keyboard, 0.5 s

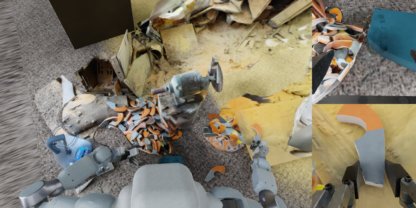R 692 1477 440, 32 65 68, 91 -1 -42, 34. L -96 1328 316, 71 68 17, 23 0 -97, 101. Camera 1560, -1 89 45, 100 2 0

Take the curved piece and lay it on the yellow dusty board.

R> r2 w1 z25
